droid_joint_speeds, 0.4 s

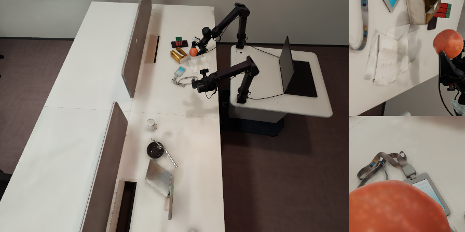R joints 27 103 57 25 -23 3, 423 -14 147, 57 74 -36, 72 -66 -21, 72. L joints 22 94 77 -69 60 -3, 342 275 202, 34 -79 -51, 22 -46 86, 87. Camera 421 1155 1258, 6 -45 -89, -99 -14 0

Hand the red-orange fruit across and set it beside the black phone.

[-0.32, -0.10, -0.02, -0.25, -0.10, -0.16, 0.64, 0.00, 0.00, 0.00, 0.00, 0.02, 0.00, 0.00]
